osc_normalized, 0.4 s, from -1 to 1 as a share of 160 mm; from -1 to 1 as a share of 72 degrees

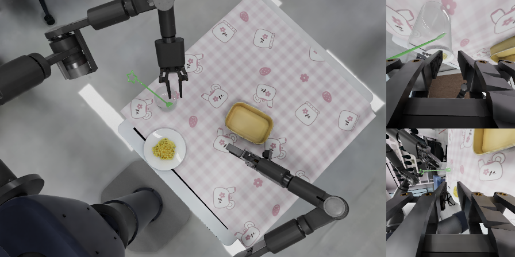R 478 -106 168, -17 85 -50, 11 -48 -87, 21. L 486 170 109, -45 -54 -71, 77 -64 0, 31. Camera 332 -73 1153, 11 11 -99, 71 -70 0

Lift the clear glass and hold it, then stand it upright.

[0.000, 0.000, 0.000, 0.000, 0.000, 0.000, 0.40, -0.005, -0.009, -0.027, 0.000, 0.000, 0.000, 0.12]
